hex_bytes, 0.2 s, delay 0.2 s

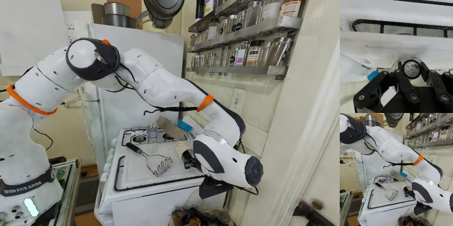R 118 414 516, -27 56 78, -94 0 -33, 39. Camera 507, 2 32 95, 100 -5 0

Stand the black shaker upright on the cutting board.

8C57FC642807821813FF5
